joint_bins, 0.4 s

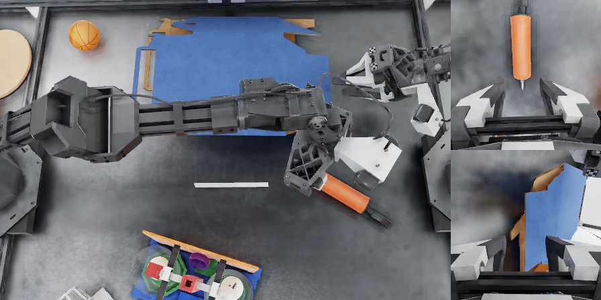R joints -68 -3 65 -86 -49 -58, 175 -215 79, 3 83 -56, 0 56 83, 48. L joints 5 56 -55 -10 76 40, 13 -166 64, -16 -23 -96, -84 55 1, 51. Camera -173 -7 781, 30 2 -95, 0 -100 -2

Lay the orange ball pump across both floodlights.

128 129 127 127 128 129 150 128 127 131 128 126 128 163
